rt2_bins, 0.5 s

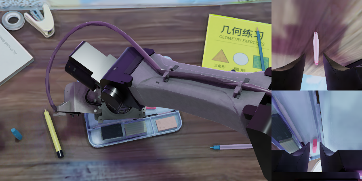R 265 -36 22, 22 2 -97, 97 3 23, 22. L 158 371 13, -1 1 -100, -88 -47 0, 41. Camera 1 11 699, 41 -7 -91, -4 -100 6

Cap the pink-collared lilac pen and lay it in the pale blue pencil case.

0 129 124 124 126 130 123 190 128 128 128 128 128 128 138
